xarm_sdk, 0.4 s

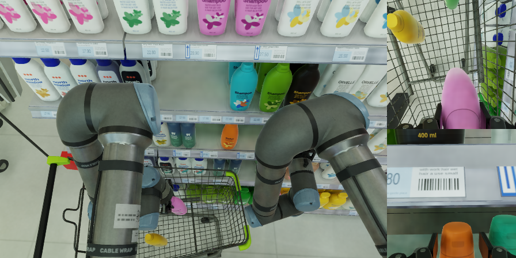R 628 -318 -99, 100 -1 -7, -1 -100 0, 53. L 388 137 -371, 3 -17 -99, 100 -1 3, 44. Camera 72 1 749, 52 5 -85, 5 -100 -2
right.set_servo_cartesian([627.7, -317.9, -99.3, -177.5, -86.0, -2.9])
right.set_gripper_position(510)
left.set_servo_cartesian([387.6, 136.6, -370.8, 178.4, 9.5, 89.4])
left.set_gripper_position(427)

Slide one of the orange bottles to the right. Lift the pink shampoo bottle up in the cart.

right.set_servo_cartesian([607.2, -317.6, -96.4, -179.6, -84.0, -0.7])
right.set_gripper_position(511)
left.set_servo_cartesian([389.0, 136.6, -369.7, 178.1, 9.5, 89.3])
left.set_gripper_position(46)
